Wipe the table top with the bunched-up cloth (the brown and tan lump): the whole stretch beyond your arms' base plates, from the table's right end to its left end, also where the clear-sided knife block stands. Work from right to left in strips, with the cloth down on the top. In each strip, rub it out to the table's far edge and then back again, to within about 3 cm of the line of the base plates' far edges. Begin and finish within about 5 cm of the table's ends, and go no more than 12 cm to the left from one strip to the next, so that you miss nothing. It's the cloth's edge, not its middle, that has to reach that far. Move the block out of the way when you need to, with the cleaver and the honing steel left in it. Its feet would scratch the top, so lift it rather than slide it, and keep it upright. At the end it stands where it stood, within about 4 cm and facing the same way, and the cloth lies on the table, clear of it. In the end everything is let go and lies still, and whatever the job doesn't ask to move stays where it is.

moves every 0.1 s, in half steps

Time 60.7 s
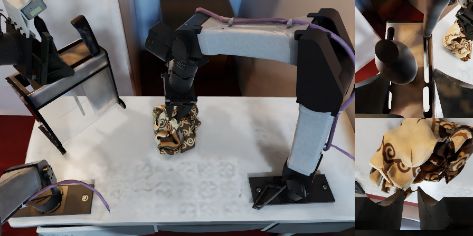C556 R501640344482598498598518507021 L439598356560547565574498433072

R509508406499508496490
R511508411499508496490
R505508410499508496490
R500508415499510496490
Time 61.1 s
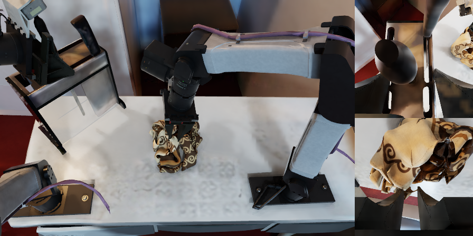C556 R501640330483599498598517508021 L439598356560547565574498433072

R499508421499510496490
R502508444498510498490
R494508459500510498490
R486508468500508498490
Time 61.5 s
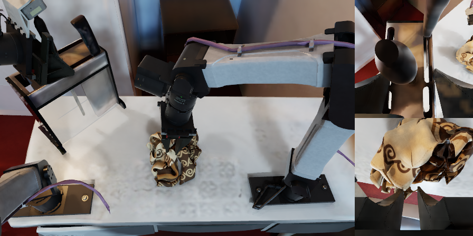C556 R499641321484599498599516506021 L439598356560547565574498433072

R482506469500506498490
R480506473
R479504477
R479504481
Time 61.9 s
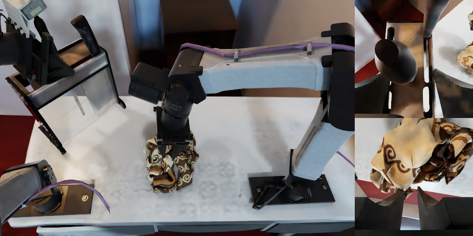C556 R497641318484599498599516506021 L439598356560547565574498433072

R480504483
R480504485
R482504485
R486504488
